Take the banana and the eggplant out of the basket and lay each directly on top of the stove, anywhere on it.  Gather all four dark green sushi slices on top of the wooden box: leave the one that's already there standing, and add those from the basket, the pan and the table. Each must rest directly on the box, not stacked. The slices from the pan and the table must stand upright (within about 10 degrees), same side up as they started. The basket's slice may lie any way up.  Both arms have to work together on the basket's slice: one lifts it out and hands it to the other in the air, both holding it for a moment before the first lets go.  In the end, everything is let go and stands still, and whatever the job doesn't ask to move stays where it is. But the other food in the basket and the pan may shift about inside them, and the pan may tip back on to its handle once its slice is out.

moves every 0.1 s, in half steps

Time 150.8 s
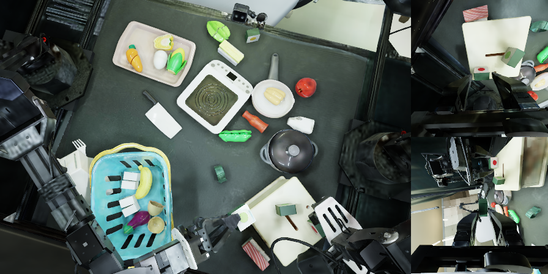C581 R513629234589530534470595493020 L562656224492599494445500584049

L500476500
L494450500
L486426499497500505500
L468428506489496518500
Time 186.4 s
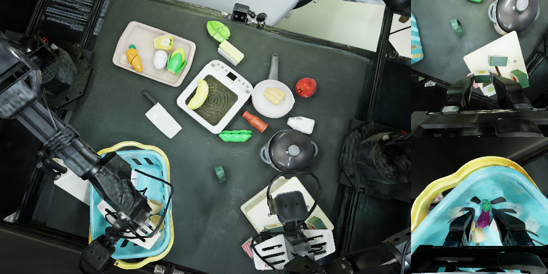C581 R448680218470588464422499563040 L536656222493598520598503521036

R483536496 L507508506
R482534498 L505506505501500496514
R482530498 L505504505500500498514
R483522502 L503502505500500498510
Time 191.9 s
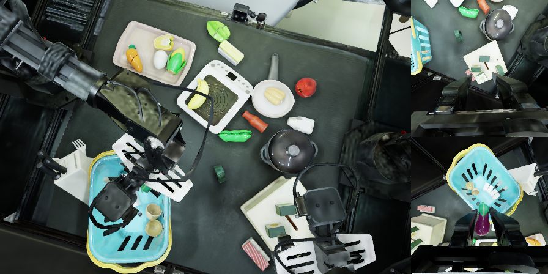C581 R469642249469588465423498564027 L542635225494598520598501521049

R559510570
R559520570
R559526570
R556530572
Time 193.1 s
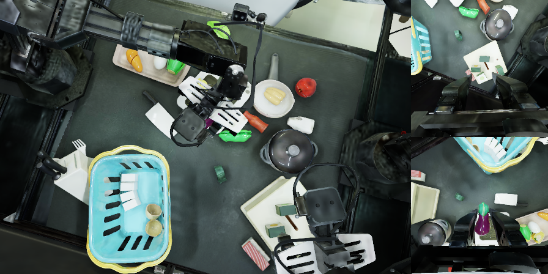C581 R496656280469588465423498564027 L542635225494598520598501521049

R532532547
R527528542
R524524535
R522522536
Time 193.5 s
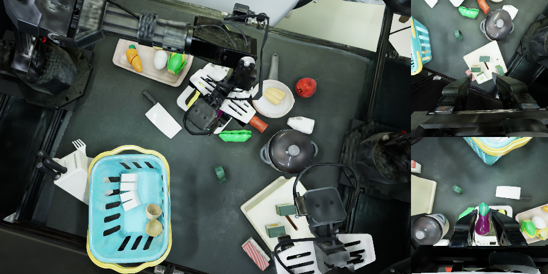C581 R500660285469588465423498564027 L542635225494598520598501521049

R520520536
R517516533
R511512523
R509510521
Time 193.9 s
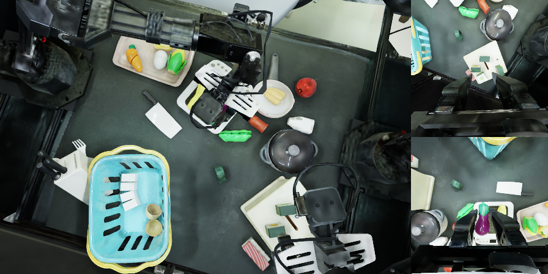C581 R503662288469588465423498564027 L542635225494598520598501521049

R509510521
R509512523
R510512525
R510512525
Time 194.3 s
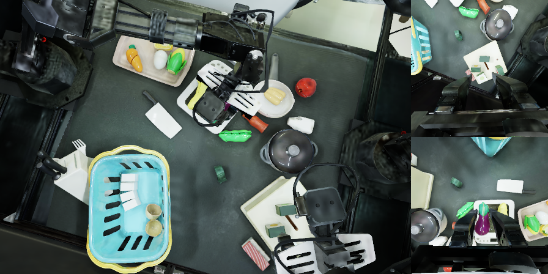C581 R504663289468588465423498564027 L542635225494598520598501521049

R507510522
R506506518
R502504515
R503504513
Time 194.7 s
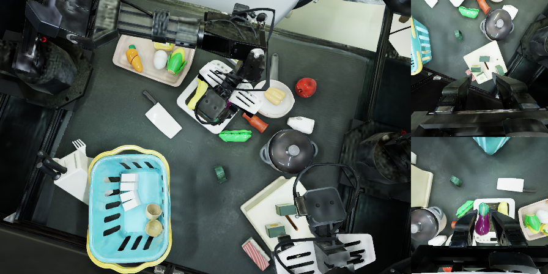C581 R505664290469588465423498564027 L542635225494598520598501521049

R501504513
R501504513
R501504511
R500504508
hold
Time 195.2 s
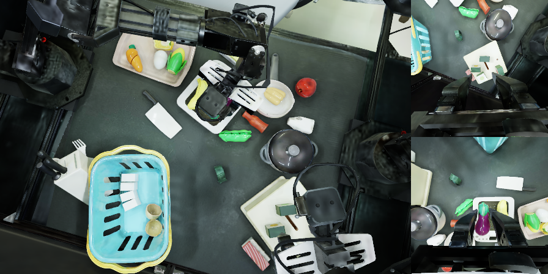C581 R505664292469588465423498563027 L542635225494598520598501521049

hold
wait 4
R498510500
R498520501
R493542502
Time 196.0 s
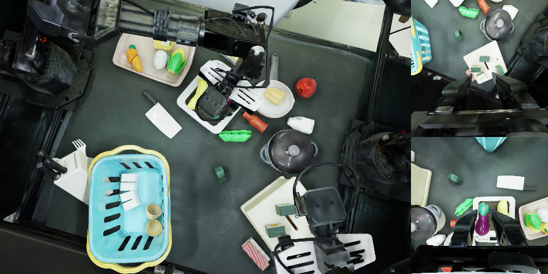C581 R505666292469588464423499564027 L542635225494598520598501521049

R489562503
R491558504
R493548502
R496536501
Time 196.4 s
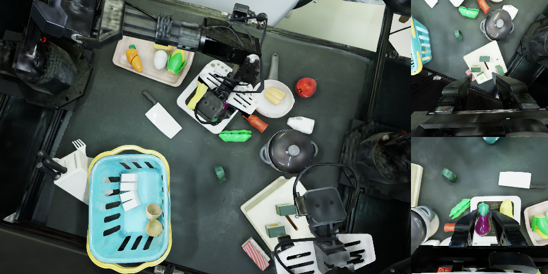C581 R504674292469588464423499564027 L542635225494598520598501521049

R496532501
R496522501
R494514500
R494508500
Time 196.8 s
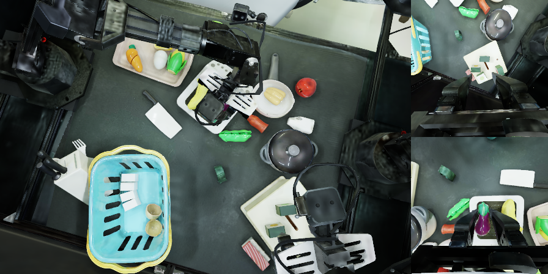C581 R504677292469588464423499564027 L542635225494598520598501521049

R494506500
R494506500
R494506500
R498504501500500500520
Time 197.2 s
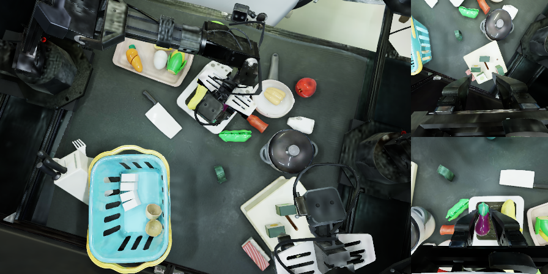C581 R504678292469588464423498564029 L542635225494598520598501521049

R498502501500500500520
R500500500500500500514
hold
hold
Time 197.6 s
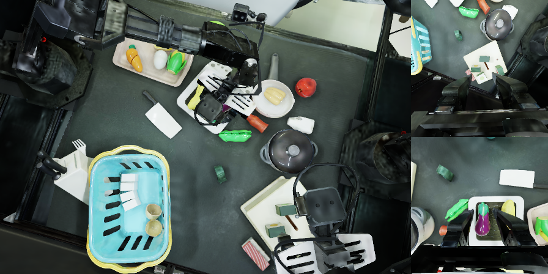C581 R504678292468588464423498564046 L542635225494598520598501521049

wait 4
R500488500
R500476500
R502440500
R506408501
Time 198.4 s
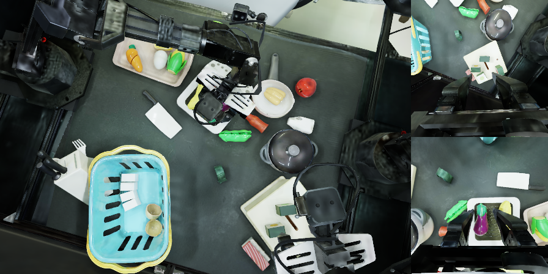C581 R502674292466587465423496564046 L542635225494598520598501521049

R495388505
R482386508
R482408506500498494500
R484434504
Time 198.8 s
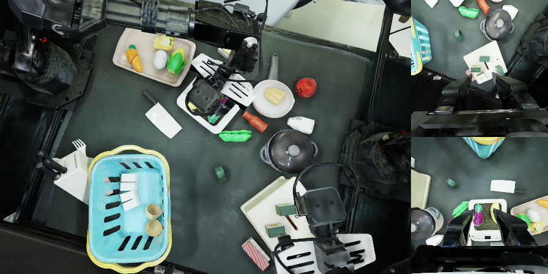C581 R500659293467588465424497564046 L542635225494598520598501521049

R491464504
R496480501
R498486501
R498486500
R498486500
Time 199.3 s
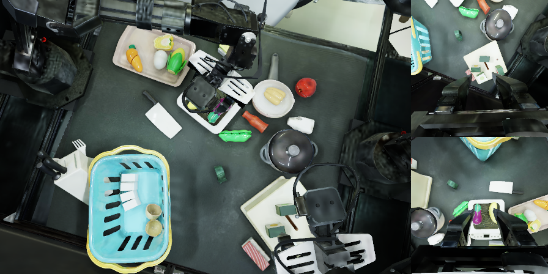C581 R499657294468588465423498564046 L542635225494598520598501521049

R498488500
R500490500
R500494498
hold
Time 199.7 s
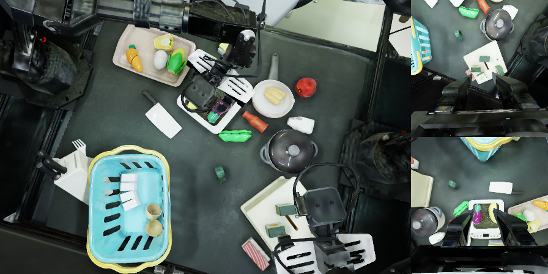C581 R499656294468588464423498564046 L542635225494598520598501521049

hold
hold
hold
hold
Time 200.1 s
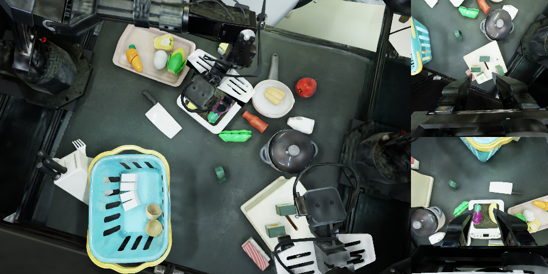C581 R499655294468588464423498564046 L542635225494598520598501521049

hold
hold
hold
hold
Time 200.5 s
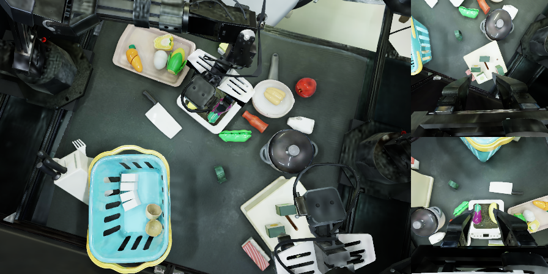C581 R499655293468588464423498564046 L542635225494598520598501521049

hold
hold
hold
hold
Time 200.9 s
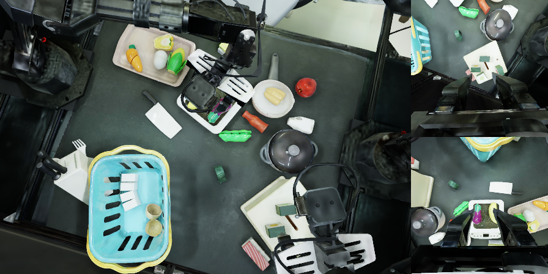C581 R499655293468588464423498564046 L542635225494598520598501521049

done
